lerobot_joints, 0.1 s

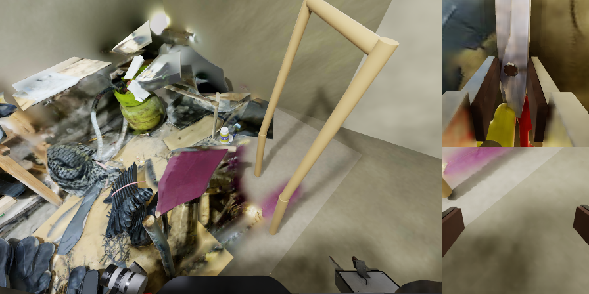R joints 52 -81 -85 -115 10 31 0, 319 -411 227, 73 -1 -68, -1 -100 0, 74. L joints -59 -107 110 -103 28 79 -72, 259 349 33, -1 7 -100, 82 -57 -5, 16. Torso joints 169. Base. Camera 137 -1 1024, 66 0 -75, -1 -100 -1
{"right_j1.pos": 52.3, "right_j2.pos": -81.0, "right_j3.pos": -85.2, "right_j4.pos": -115.4, "right_j5.pos": 9.9, "right_j6.pos": 30.9, "right_j7.pos": 0.4, "right_grip.pos": 100, "left_j1.pos": -58.9, "left_j2.pos": -106.6, "left_j3.pos": 110.1, "left_j4.pos": -102.6, "left_j5.pos": 28.4, "left_j6.pos": 79.5, "left_j7.pos": -71.6, "left_grip.pos": 22, "t1.pos": 168.9, "forward.pos": 0.0, "left.pos": 0.0, "turn_left.pos": 0.0}

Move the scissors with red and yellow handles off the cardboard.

{"right_j1.pos": 52.3, "right_j2.pos": -81.0, "right_j3.pos": -85.2, "right_j4.pos": -115.4, "right_j5.pos": 9.9, "right_j6.pos": 30.9, "right_j7.pos": 0.4, "right_grip.pos": 100, "left_j1.pos": -59.1, "left_j2.pos": -104.2, "left_j3.pos": 111.8, "left_j4.pos": -101.0, "left_j5.pos": 27.3, "left_j6.pos": 78.7, "left_j7.pos": -74.2, "left_grip.pos": 0, "t1.pos": 168.9, "forward.pos": -0.3, "left.pos": 0.1, "turn_left.pos": 0.0}
